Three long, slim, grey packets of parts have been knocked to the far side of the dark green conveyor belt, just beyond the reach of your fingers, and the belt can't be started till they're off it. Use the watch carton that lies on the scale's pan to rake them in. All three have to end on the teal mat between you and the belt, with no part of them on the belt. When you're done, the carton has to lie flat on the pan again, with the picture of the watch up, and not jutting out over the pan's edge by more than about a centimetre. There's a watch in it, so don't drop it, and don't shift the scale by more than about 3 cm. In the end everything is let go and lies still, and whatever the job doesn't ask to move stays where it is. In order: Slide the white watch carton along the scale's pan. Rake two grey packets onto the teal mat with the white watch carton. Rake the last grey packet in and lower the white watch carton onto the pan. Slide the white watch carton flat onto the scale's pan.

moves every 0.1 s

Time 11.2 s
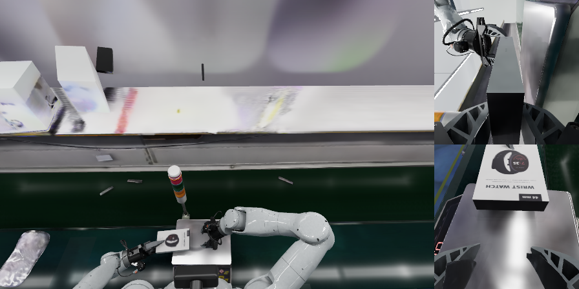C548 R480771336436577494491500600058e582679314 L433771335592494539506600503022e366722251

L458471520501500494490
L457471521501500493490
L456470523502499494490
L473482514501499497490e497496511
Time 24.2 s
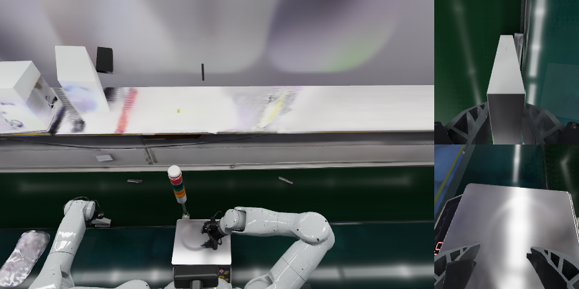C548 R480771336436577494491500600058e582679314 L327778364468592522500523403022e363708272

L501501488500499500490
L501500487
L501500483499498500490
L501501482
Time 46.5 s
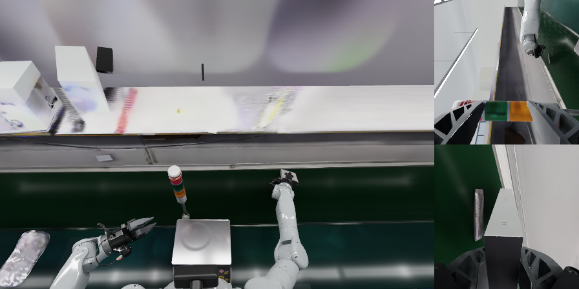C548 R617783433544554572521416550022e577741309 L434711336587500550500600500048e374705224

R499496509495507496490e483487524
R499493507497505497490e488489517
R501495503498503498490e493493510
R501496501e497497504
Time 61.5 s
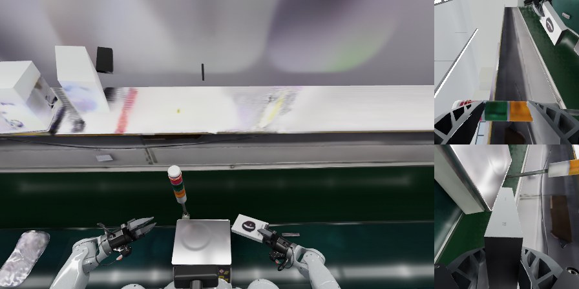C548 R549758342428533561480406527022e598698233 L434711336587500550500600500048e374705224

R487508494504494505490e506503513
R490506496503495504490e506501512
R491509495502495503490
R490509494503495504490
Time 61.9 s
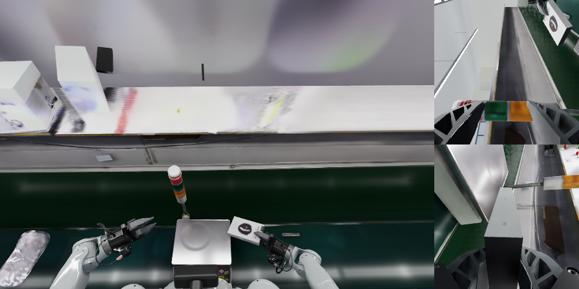C548 R545760340422526557483403520022e600700237 L434711336587500550500600500048e374705224

R488509494504494505490
R488509494504494505490
R491507496503496504490
R491507496503496504490
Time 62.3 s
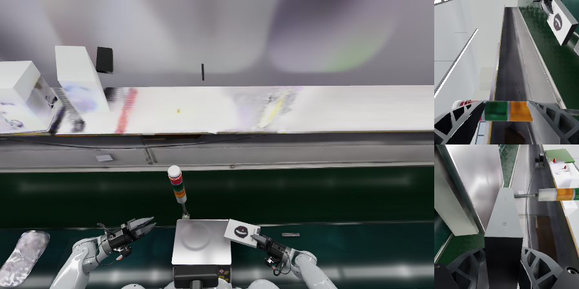C548 R541763339417519553487402513022e602702242 L434711336587500550500600500048e374705224

R489507495504494504490
R488509494504494504490
R488509495504494504490
R490507495503495503490
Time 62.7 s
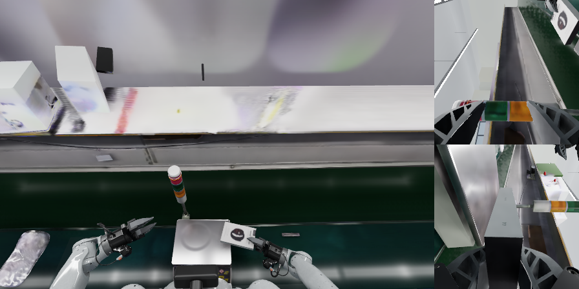C548 R536766337412510547491400505022e604704250 L434711336587500550500600500048e374705224

R490507496502496503490
R489507497502496503490
R487509496503495503490
R487509496503495503490
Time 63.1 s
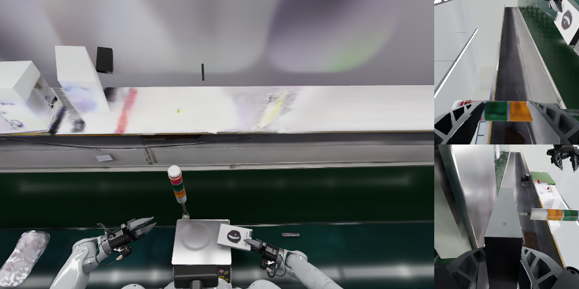C548 R531768336409504542495400500022e606706258 L434711336587500550500600500048e374705224

R491507496501496502490
R491507498
R489507499501499501490
R487508498
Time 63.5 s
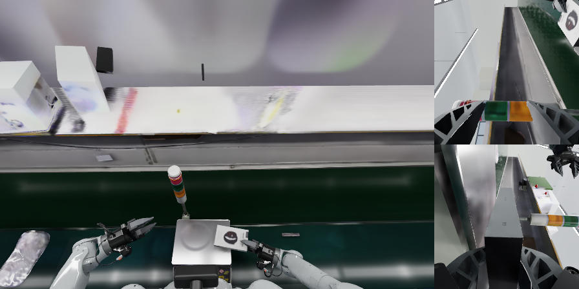C548 R527771336408502540497400497022e606707265 L434711336587500550500600500048e374705224

R489508498500498502490
R491507498
R492507499
R492506499
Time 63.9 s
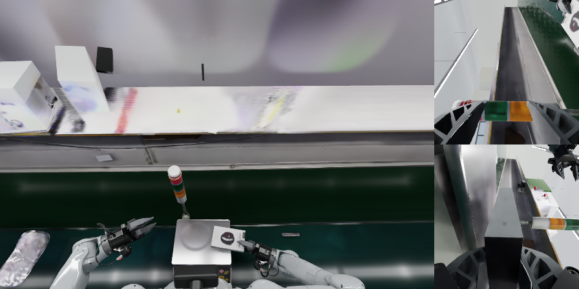C548 R524773336408500538498400496022e606708271 L434711336587500550500600500048e374705224

R493506499
R494506499
R494505499
R495504499
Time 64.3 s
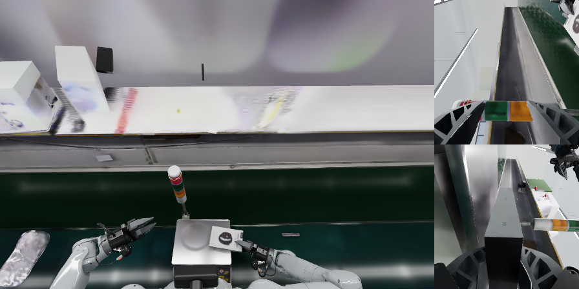C548 R522774336408500538498400496022e606708275 L434711336587500550500600500048e374705224

R495504499
R496504499
R496504499
R498505499
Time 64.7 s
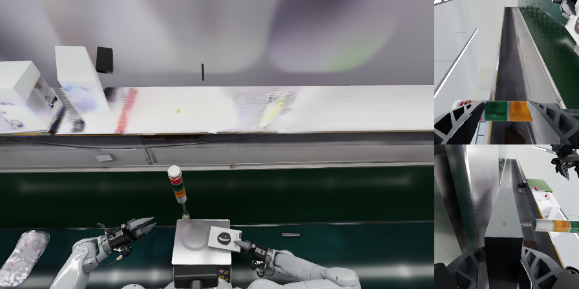C548 R520775336408500538498400496022e605709277 L434711336587500550500600500048e374705224

R499505499
R499506499
R499505499
R499506498
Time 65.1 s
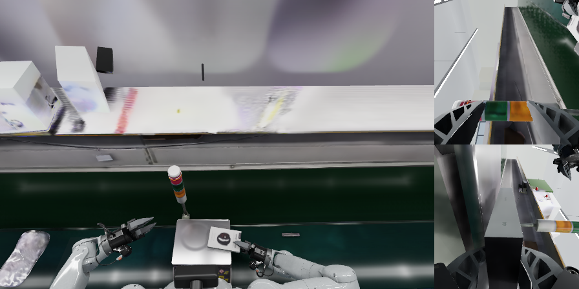C548 R520777336408500538498400496022e605709279 L434711336587500550500600500048e374705224

R499505499
R499506499
R499505499
R499505498
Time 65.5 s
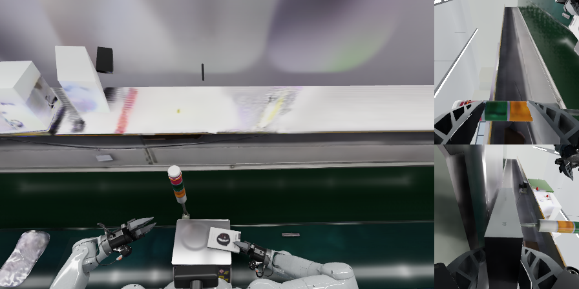C548 R519779336408500538498400497022e604710281 L434711336587500550500600500048e374705224

R500503498
R500502499
hold
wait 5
R500500500500500500522
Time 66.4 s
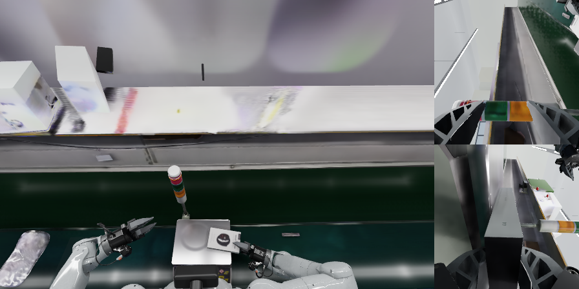C548 R519780336408500538498400497023e604710282 L434711336587500550500600500048e374705224

R500500500500500500522
R500500500500500500518
hold
hold
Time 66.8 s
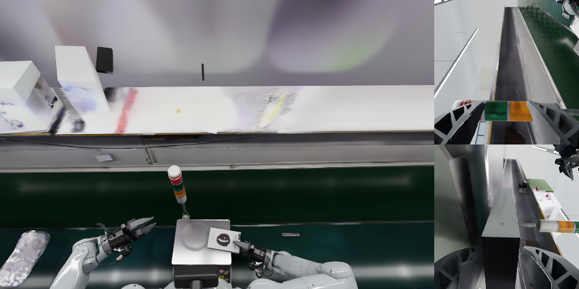C548 R519779336408500538499400497042e604710282 L434711336587500550500600500048e374705224

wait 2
R506500499
R512500498
R514500499
R514500500
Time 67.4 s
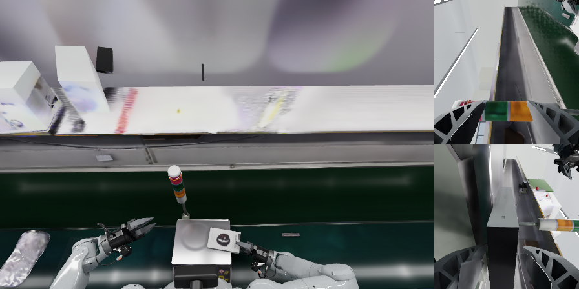C548 R523779335408500538499400497042e605710280 L434711336587500550500600500048e374705224

R515500499
R514500499
R514500499
R515499499
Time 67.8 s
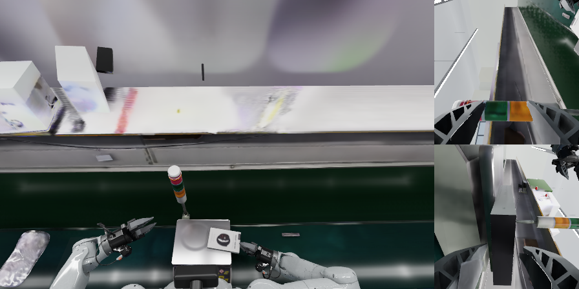C548 R528779335408500538499400497042e605709277 L434711336587500550500600500048e374705224

R515500499
R509496500498500494500
R505492499496499489500
R501481503497499486500
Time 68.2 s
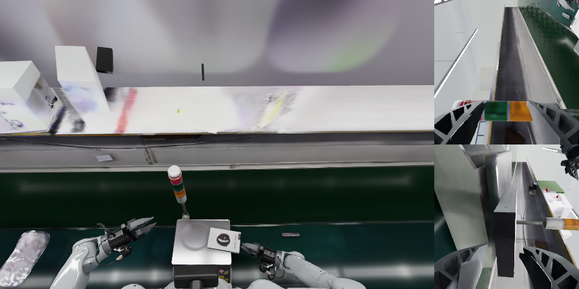C548 R531779333408514536487401504042e606707266 L434711336587500550500600500048e374705224

R498479503497498484500
R492481504500499491500
R487487505501500496500
R489495502
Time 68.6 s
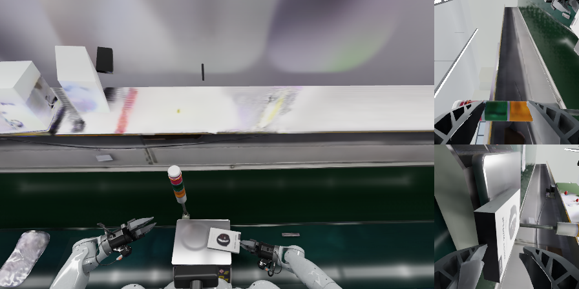C548 R528775334410526534474404507042e605706255 L434711336587500550500600500048e374705224

R489496502
R488499502
R486499501
R485499500
